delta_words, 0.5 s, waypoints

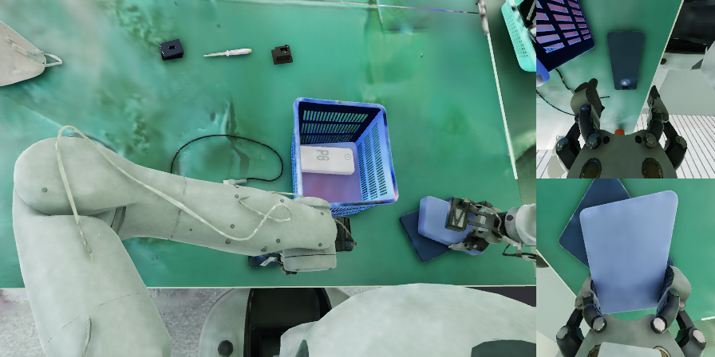R 543 828 114, -30 95 10, 32 0 95, 105. L 109 764 54, 0 100 0, 6 0 -100, 79. Camera 853, 9 96 26, 100 -10 0

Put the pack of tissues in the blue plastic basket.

R left 96 up 130 away 53 ccw 3 close 7 L right 2 down 5 near 1 tipaway 0 close 1
